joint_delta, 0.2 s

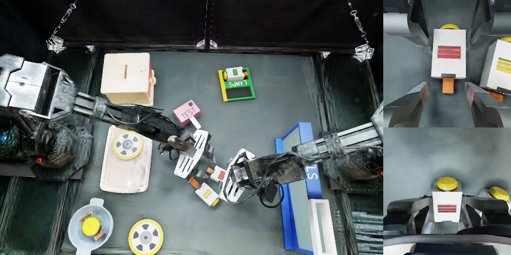R joints 13 15 23 -9 43 -135, -70 -65 24, 7 16 -98, -90 43 1, 40. L joints 1 20 23 -29 22 -131, -44 -14 27, -20 -46 -87, -91 41 -1, 43. Camera -201 28 784, 36 2 -93, 4 -100 -1

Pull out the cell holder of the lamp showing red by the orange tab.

R500500500500500500460 L498509498492492507501
